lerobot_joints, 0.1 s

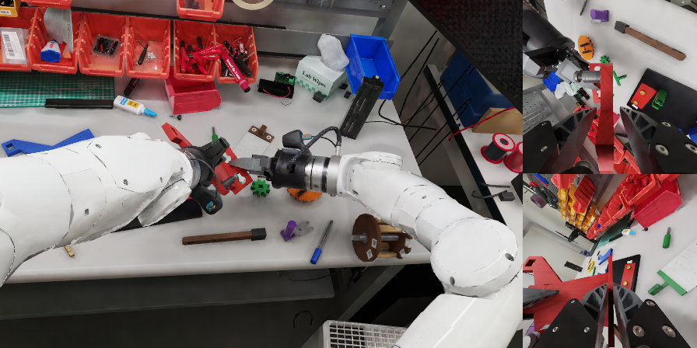R joints 32 -52 -70 -76 144 22 56, 542 -89 133, 28 90 -34, 44 -44 -78, 6. L joints 104 93 -116 -116 -62 2 -6, 498 -27 186, 64 -27 -72, -41 68 -61, 34. Camera -15 -8 858, 60 -15 -79, 0 -98 18
{"right_j1.pos": 31.6, "right_j2.pos": -51.7, "right_j3.pos": -70.0, "right_j4.pos": -75.8, "right_j5.pos": 143.7, "right_j6.pos": 22.0, "right_j7.pos": 55.6, "right_grip.pos": 7, "left_j1.pos": 104.3, "left_j2.pos": 93.3, "left_j3.pos": -116.4, "left_j4.pos": -115.8, "left_j5.pos": -61.7, "left_j6.pos": 2.5, "left_j7.pos": -6.0, "left_grip.pos": 41}

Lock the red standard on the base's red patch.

{"right_j1.pos": 31.6, "right_j2.pos": -51.7, "right_j3.pos": -70.0, "right_j4.pos": -75.8, "right_j5.pos": 143.7, "right_j6.pos": 22.0, "right_j7.pos": 55.6, "right_grip.pos": 0, "left_j1.pos": 105.4, "left_j2.pos": 93.8, "left_j3.pos": -116.0, "left_j4.pos": -115.1, "left_j5.pos": -61.5, "left_j6.pos": 2.7, "left_j7.pos": -5.5, "left_grip.pos": 39}
